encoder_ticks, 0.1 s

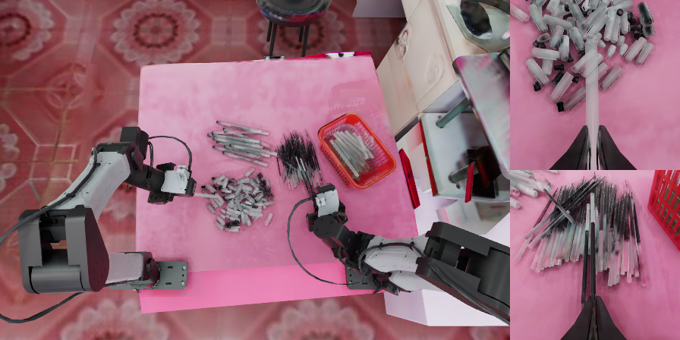R joints 61 84 4 40 38 24, 213 -138 22, 83 23 -51, 30 -95 5, 1. L joints 2 87 47 -57 36 101, 211 217 69, -8 -60 -80, -99 13 0, 8. Camera 0 40 862, 33 -1 -94, 0 -100 1
2744,3007,2096,2503,2476,2324,1,2072,3042,2584,1401,2463,3202,8

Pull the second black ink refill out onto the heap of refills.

2749,3085,2085,2621,2510,2339,0,2072,3042,2584,1401,2463,3202,0
